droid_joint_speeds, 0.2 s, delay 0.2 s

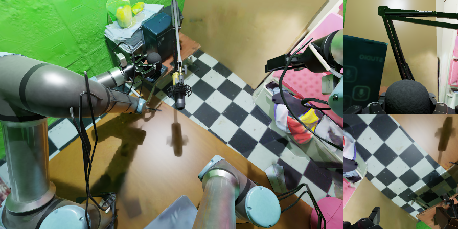R joints 44 -127 110 -95 -70 -42, 375 -365 572, 49 -1 -87, 0 100 -1, 87. L joints 68 -45 107 -239 -128 -184, 638 13 358, 50 -86 -5, -86 -50 12, 64. Camera 75 8 928, 43 -8 -90, -9 -99 4

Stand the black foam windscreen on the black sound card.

[0.00, 0.00, 0.00, 0.00, 0.00, 0.00, 0.00, 0.00, 0.12, -0.03, -0.07, 0.00, 0.01, 0.72]
